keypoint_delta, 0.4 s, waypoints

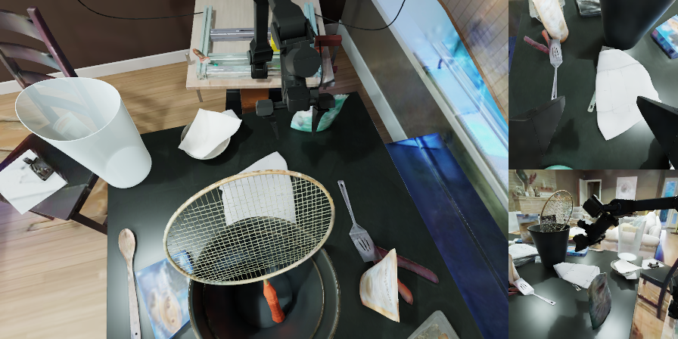R 91 594 393, 8 77 -64, -100 3 -9, 86. Camera 834, -2 90 44, 100 2 0

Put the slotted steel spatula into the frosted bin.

R600589439504523539505523529
